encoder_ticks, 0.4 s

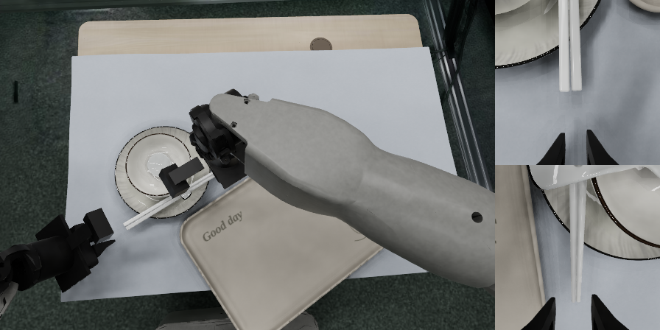R joints -54 -26 77 88 29 -31 84, 546 14 86, 0 0 -100, 87 49 0, 25. L joints -6 51 -21 -112 4 42 47, 426 231 41, 22 -45 -87, -89 -46 2, 15. Camera 411 21 671, 22 -8 -97, -6 -100 7
1429,1750,2925,3051,2375,1698,3006,25,1977,2627,1814,776,2092,2525,2588,15

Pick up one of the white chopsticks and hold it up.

1429,1749,2923,3051,2376,1689,3004,25,1977,2626,1815,776,2090,2526,2587,15
